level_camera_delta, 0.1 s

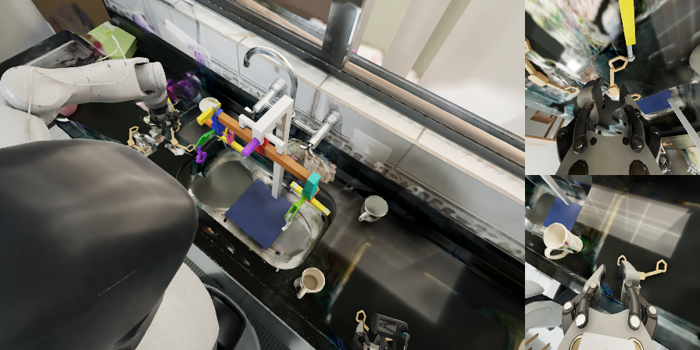R 261 829 -6, 10 67 74, 96 13 -25, 24. L -339 885 637, 0 100 -2, 97 1 23, 24. Camera 931, 0 89 45, 100 0 0

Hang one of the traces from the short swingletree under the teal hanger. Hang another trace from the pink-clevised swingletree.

R511505496488513506499 L499499501500500501499
